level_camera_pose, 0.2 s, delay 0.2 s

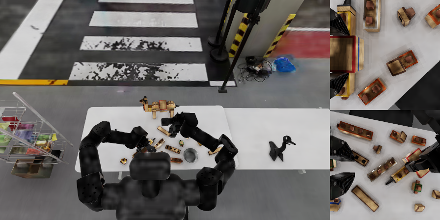R 66 1198 546, -27 96 -3, -16 -1 99, 21. L -147 1358 487, -3 100 3, -69 0 -72, 63. Camera 1429, 1 85 53, 100 -2 0
R516800387473596497484499599021 L463839372497600503431500428063

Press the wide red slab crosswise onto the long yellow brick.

R516800387474596497484499599021 L464843371498600502430500429048
